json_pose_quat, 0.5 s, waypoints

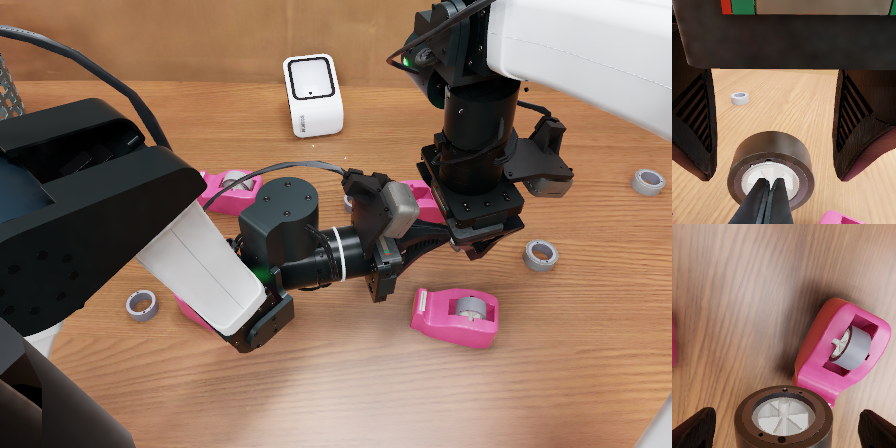R 308 -162 130, 1 -12 -99, -97 -25 1, 65. L 303 -138 123, 25 -97 -2, -97 -25 2, 3. Camera -22 -31 545, 63 1 -78, 2 -100 0
{"right": {"position": [0.308, -0.162, 0.130], "rotation": [0.042, 0.789, -0.612, 0.041], "gripper": 0.065}, "left": {"position": [0.303, -0.138, 0.123], "rotation": [0.433, 0.569, -0.432, 0.549], "gripper": 0.003}}

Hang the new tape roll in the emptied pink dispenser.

{"right": {"rotation": [0.041, 0.788, -0.612, 0.043], "gripper": 0.054}, "left": {"gripper": 0.000}}
